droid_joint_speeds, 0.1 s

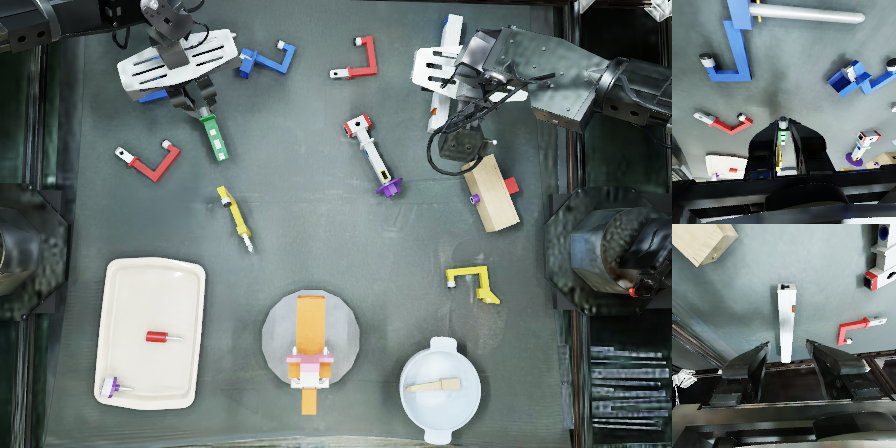R joints -37 5 29 -17 51 -106, 257 -210 66, 25 -5 -97, 16 99 -1, 53. L joints 43 16 16 -13 62 -62, 213 164 45, -20 -6 -98, 35 -94 -1, 13. Camera -3 -2 699, 7 -5 -100, 0 -100 5

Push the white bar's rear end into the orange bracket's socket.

[0.00, -0.01, 0.00, 0.00, 0.01, -0.01, 0.22, 0.00, 0.00, -0.01, 0.00, 0.01, 0.00, 1.00]
